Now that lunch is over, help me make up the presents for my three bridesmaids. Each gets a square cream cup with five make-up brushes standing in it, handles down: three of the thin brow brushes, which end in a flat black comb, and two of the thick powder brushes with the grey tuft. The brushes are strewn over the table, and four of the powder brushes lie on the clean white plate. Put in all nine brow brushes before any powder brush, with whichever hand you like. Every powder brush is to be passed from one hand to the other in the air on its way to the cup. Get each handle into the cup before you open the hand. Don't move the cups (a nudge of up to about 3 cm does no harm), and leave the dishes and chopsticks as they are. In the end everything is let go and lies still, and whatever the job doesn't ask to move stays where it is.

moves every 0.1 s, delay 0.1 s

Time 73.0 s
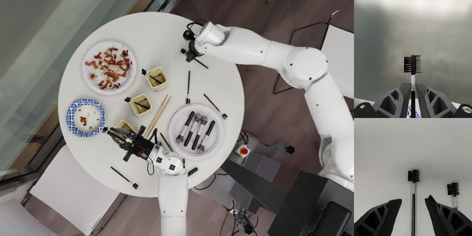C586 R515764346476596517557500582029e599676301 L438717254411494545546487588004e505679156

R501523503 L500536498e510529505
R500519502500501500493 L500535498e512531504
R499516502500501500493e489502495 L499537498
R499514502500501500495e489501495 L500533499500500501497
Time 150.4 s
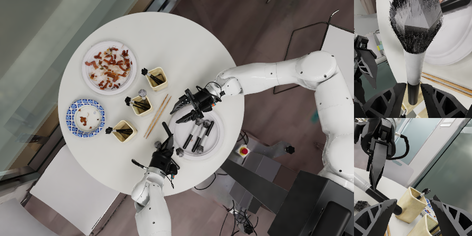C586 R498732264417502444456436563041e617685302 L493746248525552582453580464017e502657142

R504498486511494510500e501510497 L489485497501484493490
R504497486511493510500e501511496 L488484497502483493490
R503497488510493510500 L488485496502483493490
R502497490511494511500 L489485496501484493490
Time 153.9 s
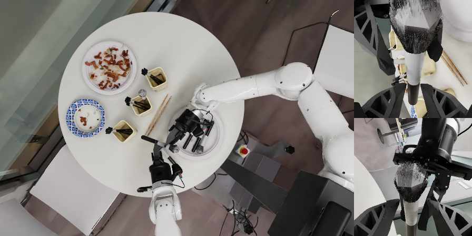C586 R489729236436500424479404517020e602694295 L479733243481549585507587452017e507655122

R500501500500500500481
R500501500500500500483
R500501500500500500483
R500501500500500500483
L500501500500500500526
L500501500500500500526
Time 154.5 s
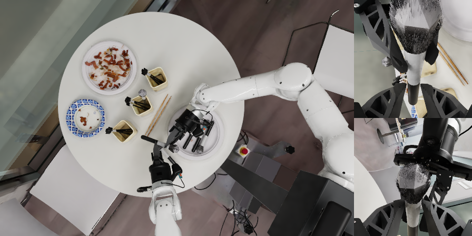C586 R489730236436500424479404517018e602694295 L479733243481549585507587452022e507655122

L500500500500500500520
hold
hold
hold
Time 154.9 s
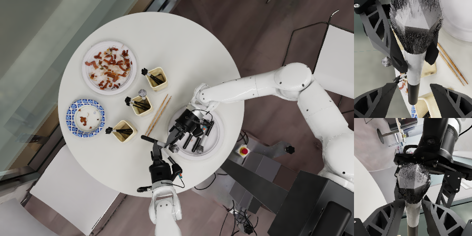C586 R489730236436500424479404517018e602694295 L479733243481549585507587452041e507655121

L499497494
L498494489
L495490480
Re498495502 L494486475
R502494502497502498490e503492505 L505489475499497498500
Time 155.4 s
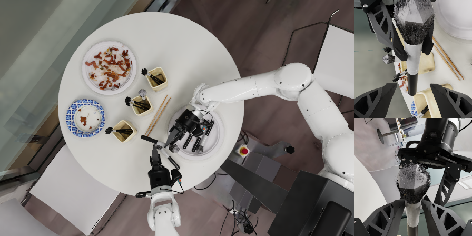C586 R489730236436500424479404518018e602694296 L478730235481549585508587452041e510654115

R504487505495504496490 L518493478498494496500
R498484507493505495490 L531501489498494495500
R489483508491506493490 L535506499498494496500
R492489505494504496490 L525506502498497497500
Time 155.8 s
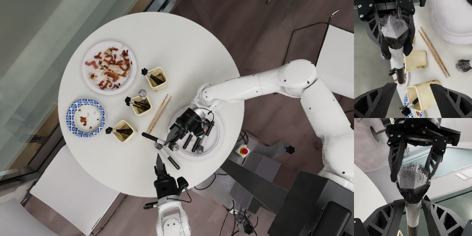C586 R488725239430499429473408529018e604691297 L487729230475552581517585451041e514654109

R490490506493505495490 L525508503498497496500
R483489509489508492490 L527510504498494496500e495508507
R480487510488508491490 L536512508498494495500e492510512
R480487509488508491490 L534512508498494495500
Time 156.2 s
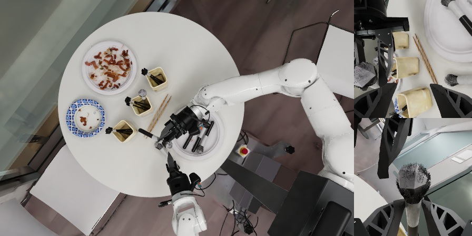C586 R481721243423498437466417544018e603690298 L497734231471557577526582449041e512656112

R479487509488509492490 L533511509498495495492
R479487508488509491490 L530511508498494495492
R479488507488508491490e497505497 L529511508498494495491
R479487508488508492490e496506496 L528511508497494495495
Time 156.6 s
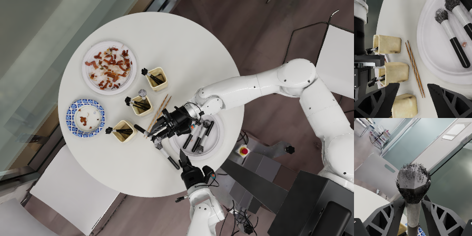C586 R472717247415499448463431562018e602690297 L509739234468561572536579450032e507661120

R479489509487509491490 L526510509498494495493
R479488508487509491490 L526509509498494495495
R479487507487509492490 L524510507498493495493
R479487507488508492490 L523509508498494495495
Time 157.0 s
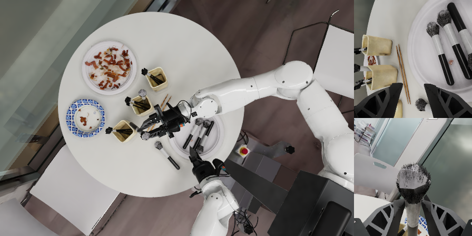C586 R463714251408503460464450579018e599692295 L518743237464566566546574451024e504667131

R479488508488508491490 L522510508498494495500
R478487510488509491490 L519508508498493495500
R478487510488509491490 L515509506497494497500
R479487510488509491490e487504492 L513508506497494497500
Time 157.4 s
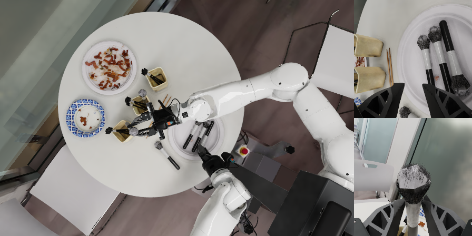C586 R455710254405511471469471591018e594692293 L527747240464571561557568454022e503670144

R479486511488510492490e486504491 L513509505497493496500e501499532
R479487511487510492490 L512507506498493497500e502502528
R480488510488509491490 L511506506498494497500
R481486510488509491490 L512507505498494496500
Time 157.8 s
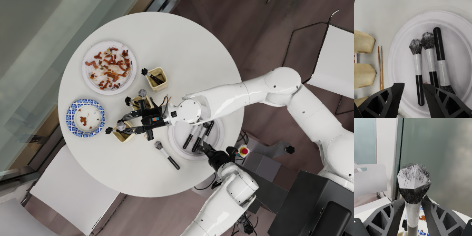C586 R446706258404521481479492598018e588692290 L532751242462575554565563458022e503670156

R489490506493505495490 L506504503499496497500e502498516
R492492504495504497490 L506504503499496497500e502491518
R491495506492506494490 L505505503498495498500
R493492503494505496490 L508507504498497499500
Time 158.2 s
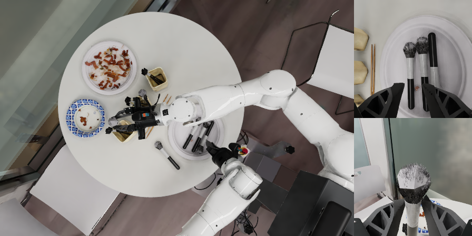C586 R442704260405527486487506599018e583691287 L536753243462578549571559461022e504671163

R496494503498503498490 L506506504e504493518
R498499502 L505506503500499499500e503485519
R498497501499501499490 L501504502
R499498501 L502504501
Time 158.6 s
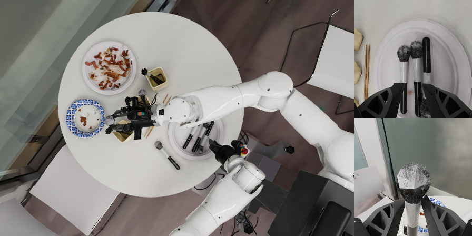C586 R441703261405529488490509599018e581691286 L538755244463579548572558462022e506669169

R499498501499501499490 L503504501e504487516
R499498501 L504506501499499500500e506483520
R499497501499501499490 L499503502
R499498501e499503497 L499501501
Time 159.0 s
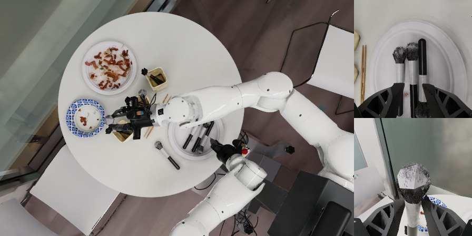C586 R440702261405530489491510599018e581691286 L540757245462579548573557462022e507666174

Re499503498 Le501494503
Le501494503
hold
hold
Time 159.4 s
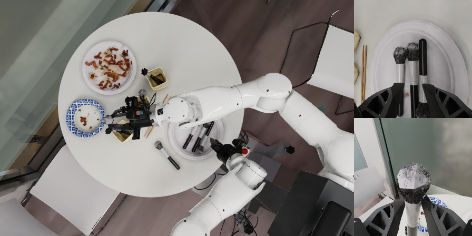C586 R440702261405530489492511599018e581692285 L540757245462579548572558462022e507665175

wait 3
R500510500 L498508502
R500520500 L496515503500499499500
R501533499 L496521504
R500538498 L496522505e506504513
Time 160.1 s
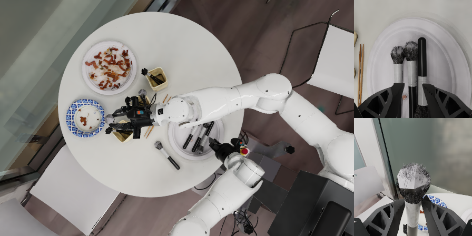C586 R440708262405530489492510599018e581694284 L539762246462579547573557463022e508667176

R500537499 L497521504e507503514
R501536499 L495516504
R501537499e502517489 L496515503
R501538498e501517487 L498514503
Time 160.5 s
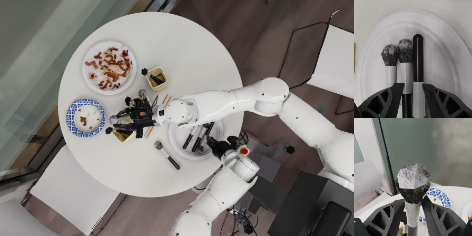C586 R440723261405530489492510599018e581698281 L537769248462580547573557463022e510669180

R501537499 L498511503
R500536501 L498509503
R501534499 L499507502
R501530499 L500506501
